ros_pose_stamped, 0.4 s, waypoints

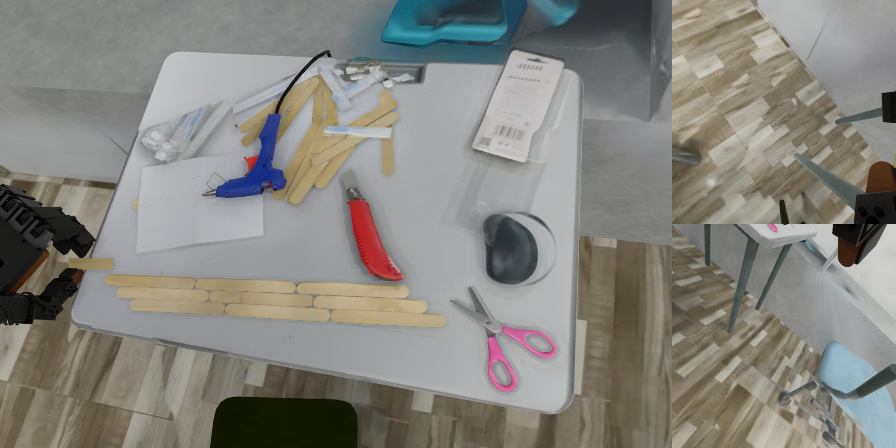R 335 -560 118, 79 -1 -61, 3 100 1, 150, tips -94 -46 167, -184 -207 116, -161 -231 111, -38 -91 42, -19 -109 35. L 603 381 0, 15 -7 -99, 98 11 15, 17, tips -95 80 142, -90 104 139, -57 109 138, -37 91 42, -18 109 35. Camera 435 -242 727, 34 28 -90, 21 -95 -22
right_pose: {position: {x: 0.3347, y: -0.5603, z: 0.1181}, orientation: {x: 0.013, y: 0.897, z: -0.002, w: 0.443}}
right_gripper: {position: 0.1500}
right_thumb: {thumb_x: -0.0940, thumb_y: -0.0460, thumb_z: 0.1670}
right_index: {index_x: -0.1837, index_y: -0.2066, index_z: 0.1158}
right_middle: {middle_x: -0.1605, middle_y: -0.2309, middle_z: 0.1110}
right_ring: {ring_x: -0.0376, ring_y: -0.0905, ring_z: 0.0418}
right_little: {little_x: -0.0192, little_y: -0.1092, little_z: 0.0346}
left_pose: {position: {x: 0.6033, y: 0.3812, z: 0.0003}, orientation: {x: 0.668, y: 0.739, z: 0.025, w: 0.082}}
left_gripper: {position: 0.0165}
left_thumb: {thumb_x: -0.0945, thumb_y: 0.0804, thumb_z: 0.1424}
left_index: {index_x: -0.0901, index_y: 0.1043, index_z: 0.1386}
left_middle: {middle_x: -0.0569, middle_y: 0.1093, middle_z: 0.1375}
left_ring: {ring_x: -0.0370, ring_y: 0.0906, ring_z: 0.0424}
left_little: {little_x: -0.0185, little_y: 0.1091, little_z: 0.0351}

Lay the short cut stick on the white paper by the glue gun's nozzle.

right_thumb: {thumb_x: -0.0940, thumb_y: -0.0456, thumb_z: 0.1671}
right_index: {index_x: -0.1835, index_y: -0.2065, index_z: 0.1160}
right_middle: {middle_x: -0.1600, middle_y: -0.2305, middle_z: 0.1117}
right_ring: {ring_x: -0.0377, ring_y: -0.0906, ring_z: 0.0416}
right_little: {little_x: -0.0194, little_y: -0.1093, little_z: 0.0343}
left_pose: {position: {x: 0.6032, y: 0.3818, z: 0.0162}, orientation: {x: 0.668, y: 0.739, z: 0.025, w: 0.081}}
left_gripper: {position: 0.0153}
left_index: {index_x: -0.0901, index_y: 0.1046, index_z: 0.1394}
left_ring: {ring_x: -0.0373, ring_y: 0.0907, ring_z: 0.0419}
left_little: {little_x: -0.0183, little_y: 0.1090, little_z: 0.0355}
